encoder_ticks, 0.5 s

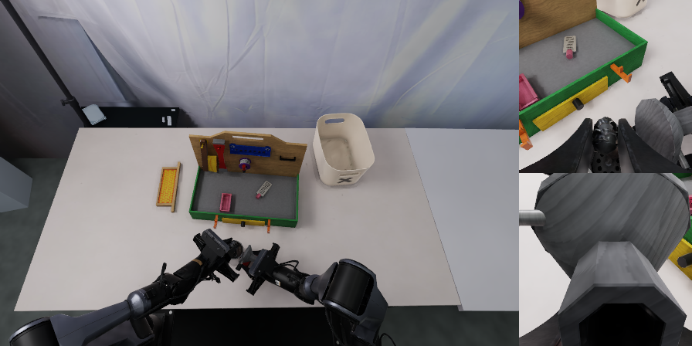R joints 61 109 -19 0 -57 2, 185 18 62, 45 75 -48, 85 -52 -1, 40. L joints -55 72 -20 -37 -13 31, 210 60 149, 59 -57 -57, -70 -71 -2, 21. Camera -7 -1 988, 48 -3 -88, -2 -100 2
2742,3291,1837,2050,1402,2072,40,1428,2863,1820,1622,1899,2403,21

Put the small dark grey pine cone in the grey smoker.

2742,3291,1837,2050,1402,2072,0,1413,2900,1846,1736,1850,2276,16
